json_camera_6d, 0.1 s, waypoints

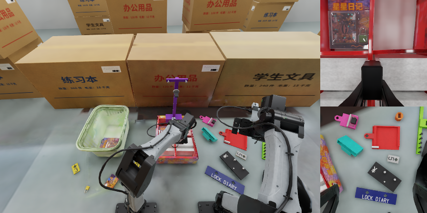R 384 115 601, 18 29 94, 93 26 -26, 98. L 92 192 781, 1 38 92, 100 0 -2, 20. Camera 822, -2 -68 -73
{"right": {"position": [0.384, 0.115, 0.601], "rotation": [0.319, -0.921, 0.225, 0.930, 0.258, -0.262], "gripper": 0.098}, "left": {"position": [0.092, 0.192, 0.781], "rotation": [0.010, -0.924, 0.382, 1.000, 0.005, -0.015], "gripper": 0.020}}

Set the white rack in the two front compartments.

{"right": {"position": [0.384, 0.115, 0.601], "rotation": [0.313, -0.922, 0.229, 0.934, 0.254, -0.252], "gripper": 0.098}, "left": {"position": [0.092, 0.199, 0.785], "rotation": [0.009, -0.923, 0.385, 1.000, -0.003, -0.029], "gripper": 0.006}}
